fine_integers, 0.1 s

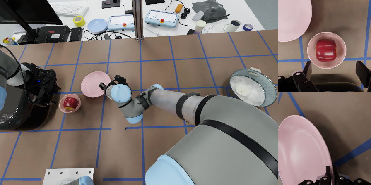R 545 223 26, 40 49 -78, -49 -60 -63, 7. L 450 403 195, 0 0 -100, -100 4 0, 74. Camera 224 -14 694, 41 3 -91, -3 -100 -5
54456,22278,2628,-23374,8411,-2991,689,44990,40339,19533,-21745,22606,-16,7368

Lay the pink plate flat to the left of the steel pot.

54337,21609,4241,-23196,8362,-3031,13,44990,40378,19550,-21746,22614,-11,7329
